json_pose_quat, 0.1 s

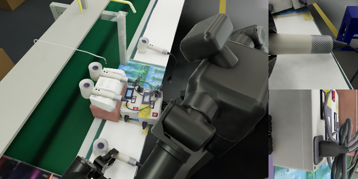R 234 -111 21, 83 33 -45, 38 -93 1, 0. L 248 304 57, -2 -75 -66, -4 66 -75, 39. Camera -14 481 1074, 35 -46 -81, -80 -60 -1
{"right": {"position": [0.234, -0.111, 0.021], "rotation": [0.097, -0.834, -0.165, -0.518], "gripper": 0.000}, "left": {"position": [0.248, 0.304, 0.057], "rotation": [0.018, 0.016, -0.912, 0.410], "gripper": 0.039}}

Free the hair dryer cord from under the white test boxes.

{"right": {"position": [0.243, -0.107, 0.034], "rotation": [0.103, -0.825, -0.162, -0.531]}, "left": {"position": [0.251, 0.303, 0.059], "rotation": [0.016, 0.015, -0.910, 0.415], "gripper": 0.000}}
